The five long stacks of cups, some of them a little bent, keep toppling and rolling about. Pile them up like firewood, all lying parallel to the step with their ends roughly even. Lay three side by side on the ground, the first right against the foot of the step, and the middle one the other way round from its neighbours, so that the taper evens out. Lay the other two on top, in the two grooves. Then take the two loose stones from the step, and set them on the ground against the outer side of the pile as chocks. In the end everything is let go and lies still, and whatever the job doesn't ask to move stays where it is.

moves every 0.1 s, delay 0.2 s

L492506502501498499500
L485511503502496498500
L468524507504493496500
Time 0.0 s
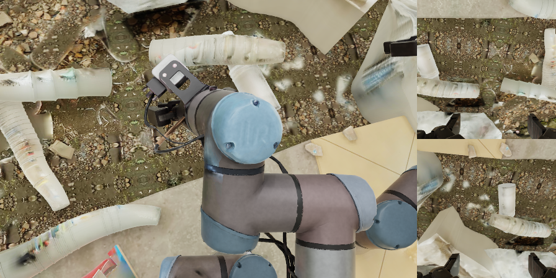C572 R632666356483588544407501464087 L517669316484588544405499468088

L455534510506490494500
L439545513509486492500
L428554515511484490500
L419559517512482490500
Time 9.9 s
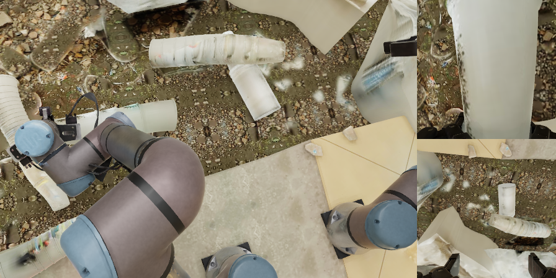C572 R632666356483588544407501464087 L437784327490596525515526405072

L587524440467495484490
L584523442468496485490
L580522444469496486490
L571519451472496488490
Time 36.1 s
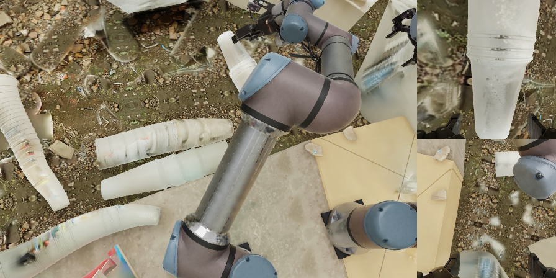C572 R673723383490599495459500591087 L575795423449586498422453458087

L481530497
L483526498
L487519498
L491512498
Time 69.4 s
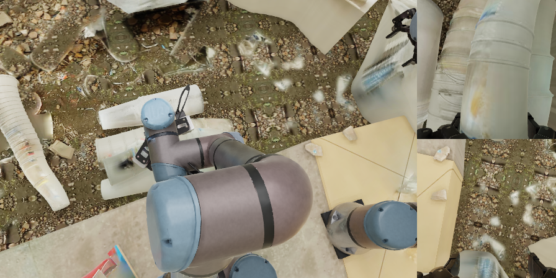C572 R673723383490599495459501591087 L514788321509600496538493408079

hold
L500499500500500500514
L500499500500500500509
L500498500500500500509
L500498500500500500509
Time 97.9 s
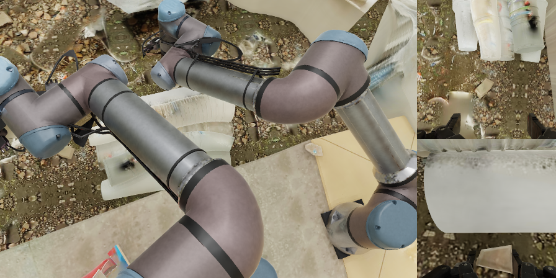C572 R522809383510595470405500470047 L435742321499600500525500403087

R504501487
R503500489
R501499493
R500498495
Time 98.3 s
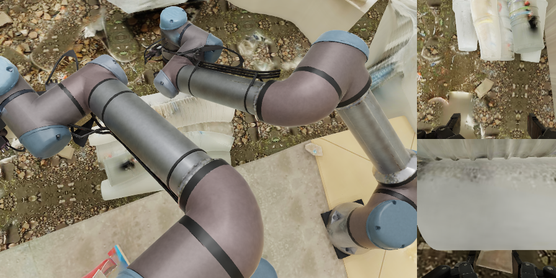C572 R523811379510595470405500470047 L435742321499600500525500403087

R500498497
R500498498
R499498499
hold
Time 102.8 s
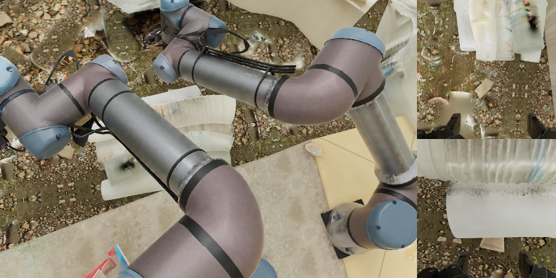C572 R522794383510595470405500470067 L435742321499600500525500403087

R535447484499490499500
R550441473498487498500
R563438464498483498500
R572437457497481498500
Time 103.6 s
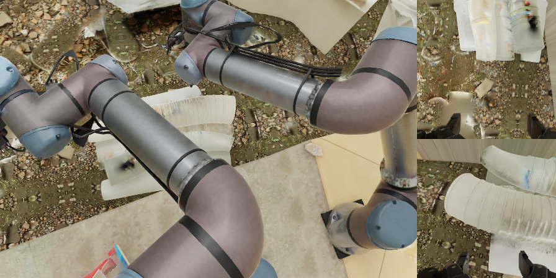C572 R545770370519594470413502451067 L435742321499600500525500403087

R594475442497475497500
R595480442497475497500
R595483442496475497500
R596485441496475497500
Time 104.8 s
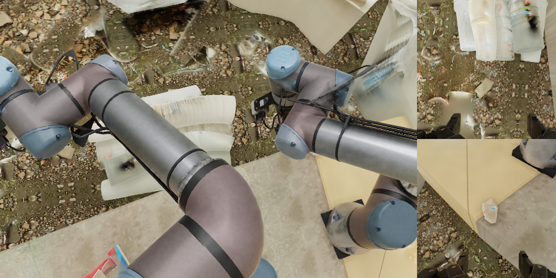C572 R612752329542589481458501409067 L435742321499600500525500403087

R528489483499492499500
R517493490499495500500
R509496495
R504498498
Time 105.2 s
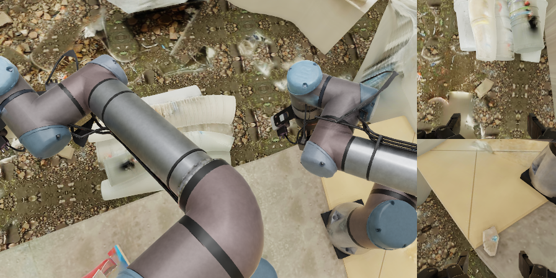C572 R620749324544588483464500407067 L435742321499600500525500403087

R502499499
hold
hold
hold
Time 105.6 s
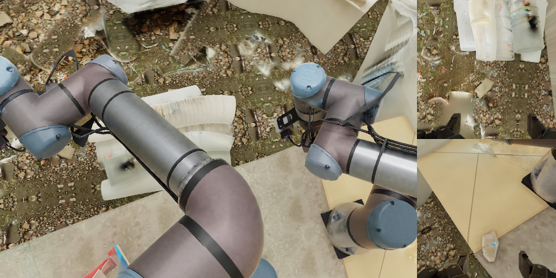C572 R621749323544588483465500406067 L435742321499600500525500403087

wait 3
R504508499
R507516498
R514529496
R519539494
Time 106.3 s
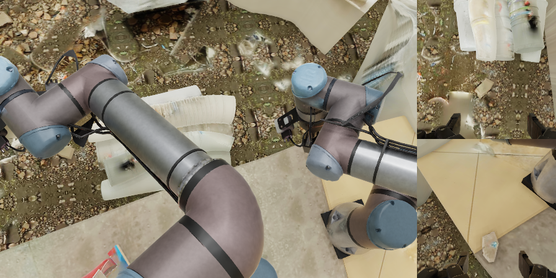C572 R622751323544588483465500406067 L435742321499600500525500403087

R521542493
R521542493
R518537493
R516532494
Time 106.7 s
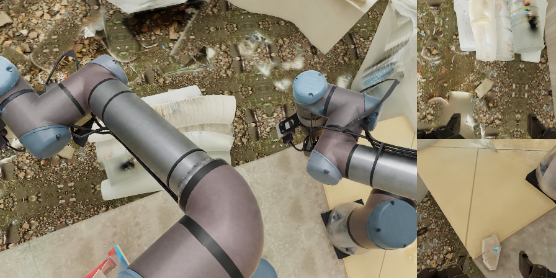C572 R626759322544588483465500406067 L435742321499600500525500403087

R513527495
R512523496
R508517497
R506511498
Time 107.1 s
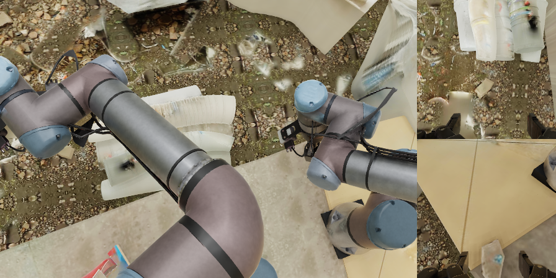C572 R630767320544588483465500406067 L435742321499600500525500403087

R503506499
R502503499
R501502499
hold
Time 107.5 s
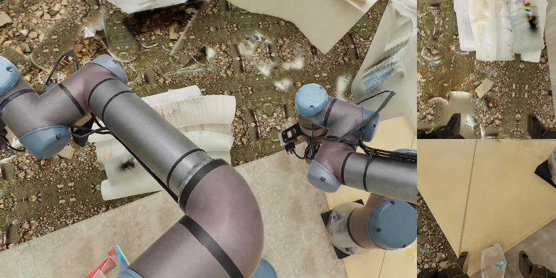C572 R631769320544588483465500406067 L435742321499600500525500403087

hold
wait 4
R500500500500500500460
R500500501500500500460
R500500501500500500460
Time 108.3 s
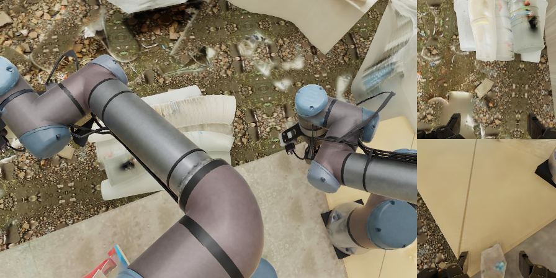C572 R631769320544588483465500406067 L435742321499600500525500403087

hold
R500499501501500500460
R500499501501500500465
R500499500501500500466
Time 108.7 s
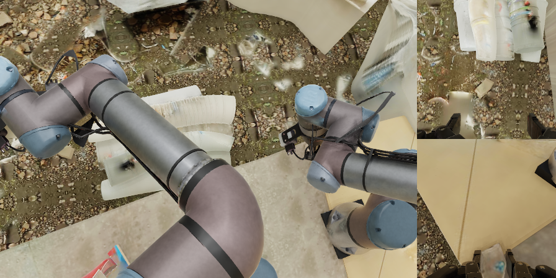C572 R631769320544588483465500406034 L435742321499600500525500403087

R499500500500500500466
hold
hold
hold
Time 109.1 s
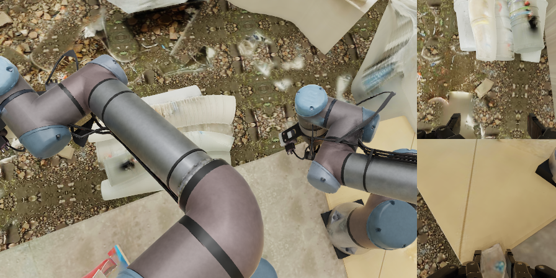C572 R631769320544588484465500406034 L435742321499600500525500403087

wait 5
R500490500
R500480500
R496471502
R492464504501502500490
R481470509501504500490
R471479513501506500490
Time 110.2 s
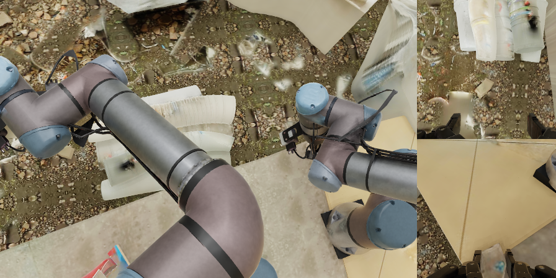C572 R630764320544588483465500406034 L435742321499600500525500403087

R454494520500509500490
R440507526500512500490
R425516533500515500490
R414521537500517500490
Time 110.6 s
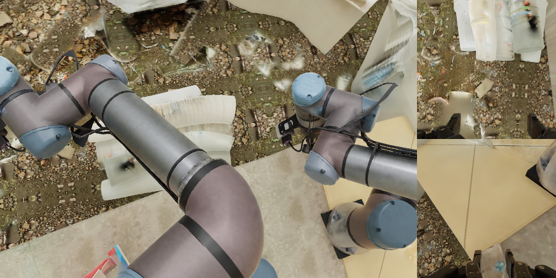C572 R622760324543588481460500408034 L435742321499600500525500403087

R406519541500518500490
R402516543500519500490
R400509544500520500490
R399502544500520500490
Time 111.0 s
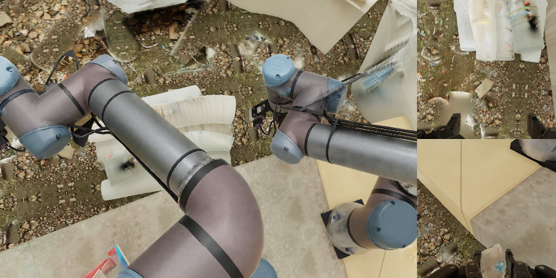C572 R601764333540588475448500414034 L435742321499600500525500403087

R399497544500520500490
R399494544500520500490
R399493544500520500490
R399494545500520499490
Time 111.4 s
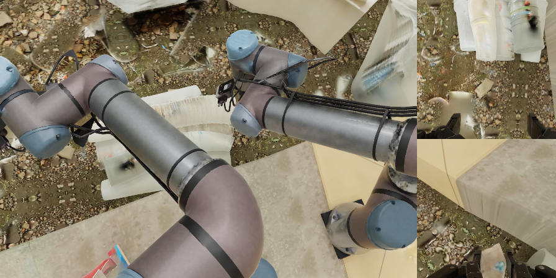C572 R576765343535588469435500424034 L435742321499600500525500403087

R398497545500520499490
R398501545500520499490
R400512544500520500490
R402521543500520500490
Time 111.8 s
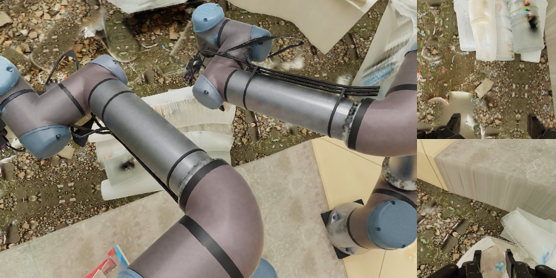C572 R548764355530588463422500437034 L435742321499600500525500403087

R407536541500519500490
R411547539500518500490
R416559537500517500490
R421568535500516500490
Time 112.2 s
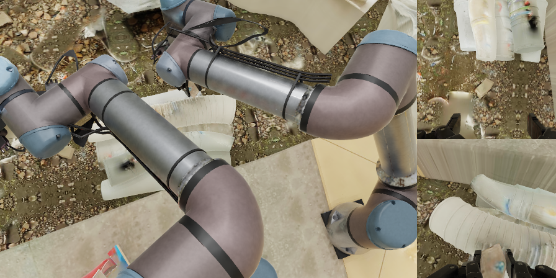C572 R528769364524588459414500449034 L435742321499600500525500403087

R427572532500515499490
R432573530500514499490
R441567526500512499490
R448560523500511500490
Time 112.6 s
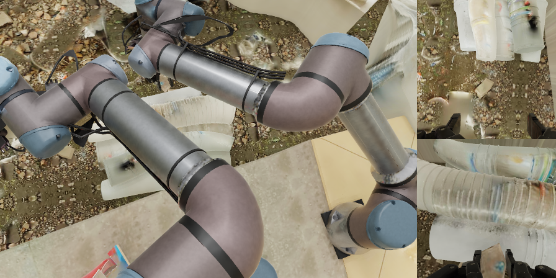C572 R509785373519588457408500460034 L435742321499600500525500403087

R460548518500508500490
R469538514500507500490
R480525509500504500490
R489515505
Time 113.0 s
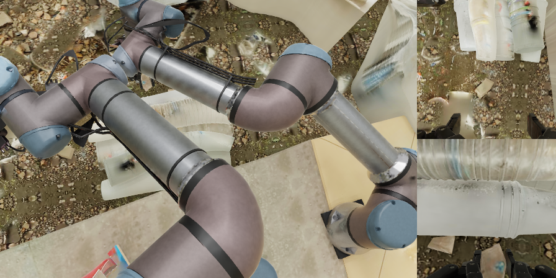C572 R496799378515588455405500468034 L435742321499600500525500403087

R495508503
R498504501
R499502501
hold
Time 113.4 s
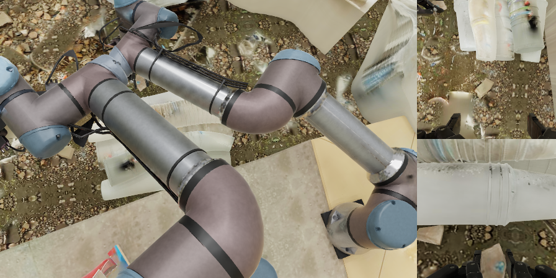C572 R494802379514588455405500470034 L435742321499600500525500403087

hold
hold
hold
hold
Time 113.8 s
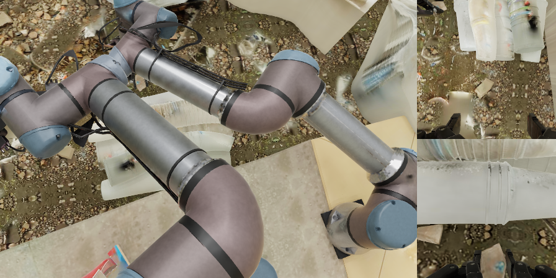C572 R493802379514588455405500470034 L435742321499600500525500403087

R504505496
R507510492
R512517486
R513518483
R513517480
R512515479
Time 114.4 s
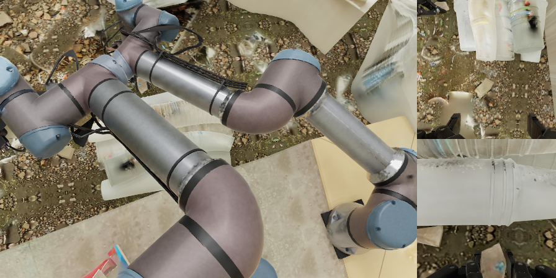C572 R496807377514588455405500470034 L435742321499600500525500403087

R510510480
R507506481
R505503484
R503501487
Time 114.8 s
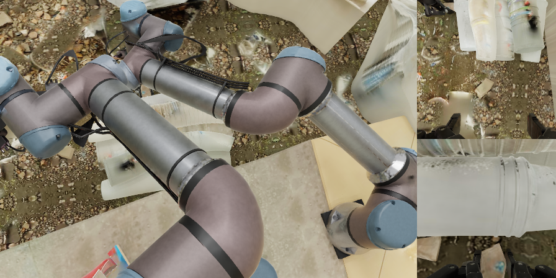C572 R499810372514588455405500470034 L435742321499600500525500403087

R502499490
R502499491
R501499493
R501499494
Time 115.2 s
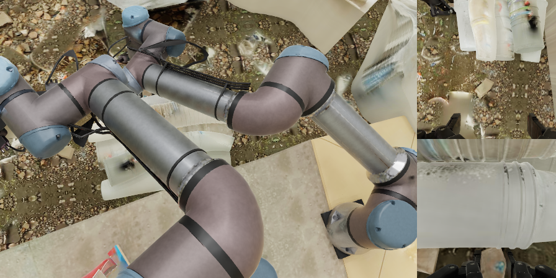C572 R500811370514588455404500470034 L435742321499600500525500403087

R500498496
R500498497
R500498498
R499498498
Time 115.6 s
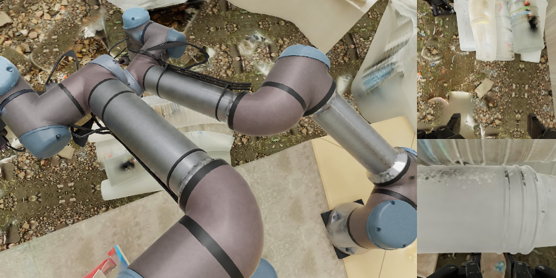C572 R500811369514588455404500470034 L435742321499600500525500403087

R499498498
R499498499
R499499499
hold
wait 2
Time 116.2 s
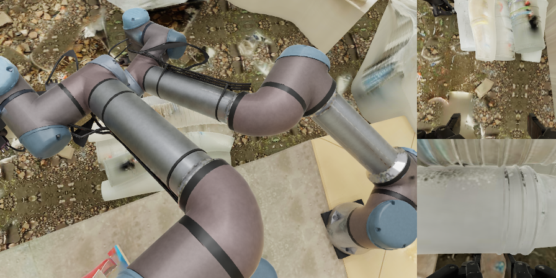C572 R500811368514588455405500470034 L435742321499600500525500403087

hold
hold
R500499501500500500520
R500499501500500500520
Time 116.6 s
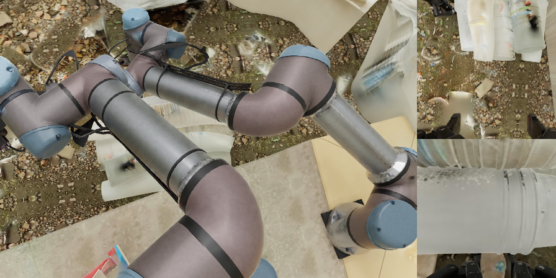C572 R500811368514588455405500470034 L435742321499600500525500403087

R500498501500500500520
R500498501500500500520
R500498501500501500513
R500498502
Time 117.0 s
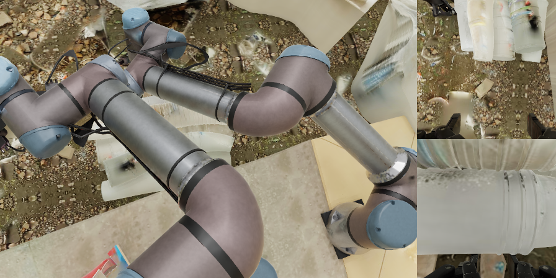C572 R500810368514588455405500470054 L435742321499600500525500403087

R499489506
R497480511
R495468517
R494458522
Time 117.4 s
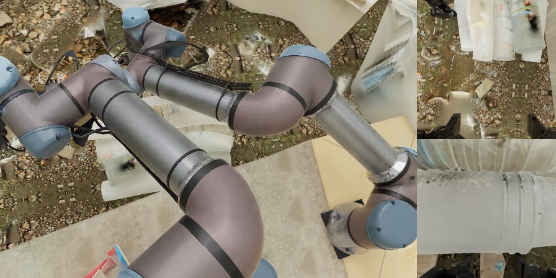C572 R500808369514588455404500471054 L435742321499600500525500403087

R494458522
R495461521
R497473515
R499484510
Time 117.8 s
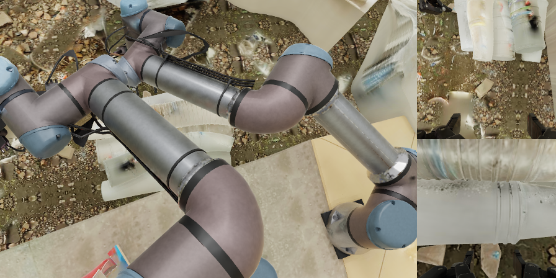C572 R498799374514588455404500471054 L435742321499600500525500403087

R500493505
R501499502
R502502501
R502503500
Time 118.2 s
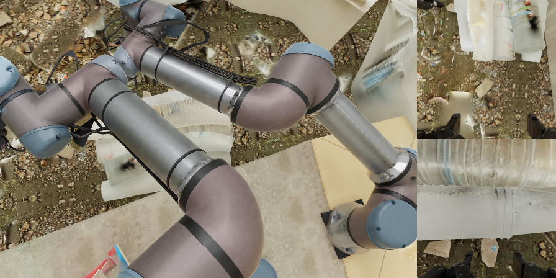C572 R497794376513588455404500471054 L435742321499600500525500403087

R502503500
R501503500
hold
hold
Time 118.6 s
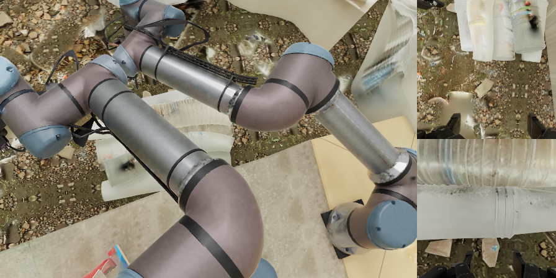C572 R498795376514588455404500471054 L435742321499600500525500403087

hold
hold
hold
R499492503500500500534
R498484507500500500534
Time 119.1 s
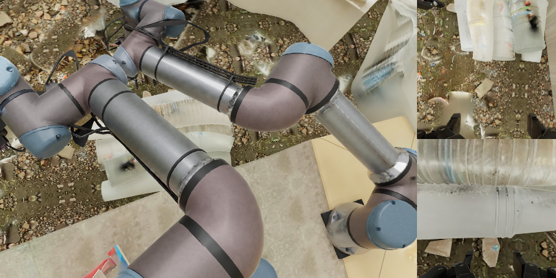C572 R498795376514588455404500471054 L435742321499600500525500403087

R504467511500500500534
R510453515500500500533
R522437516500500500517
R530420518
